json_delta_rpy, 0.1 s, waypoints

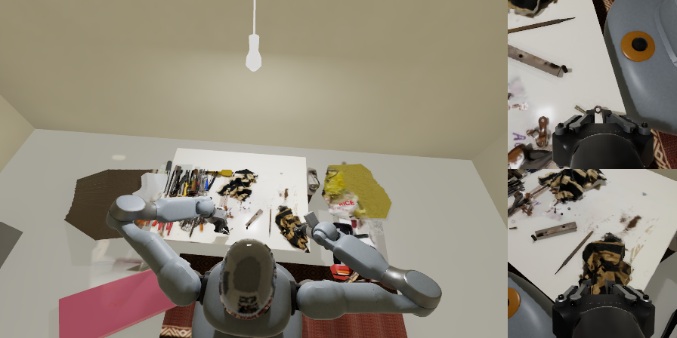R 377 -210 135, 40 30 -87, 59 -81 0, 24. L 350 152 36, -7 -32 -94, -97 23 0, 14. Camera -120 -14 1376, 56 3 -83, 8 -100 1

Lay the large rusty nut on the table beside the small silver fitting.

{"right": {"position": {"x": -0.1, "y": -0.1, "z": 0.4}, "rotation": {"roll": -0.1, "pitch": 0.4, "yaw": -0.9}, "grip": 0.24}, "left": {"position": {"x": -5.3, "y": 3.4, "z": -9.3}, "rotation": {"roll": -0.2, "pitch": 0.3, "yaw": -0.7}, "grip": 0.00}}
